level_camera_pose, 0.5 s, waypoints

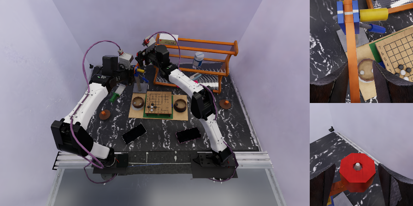R -109 574 684, -72 0 69, 69 1 72, 69. L -160 606 527, 37 57 73, 90 -2 -44, 35. Camera 845, -3 86 51, 100 4 0
R473644421428500569569501572069 L460651382537557573590498456035

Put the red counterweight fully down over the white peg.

R473645421428501569569501572072 L458651383535556575591499459037
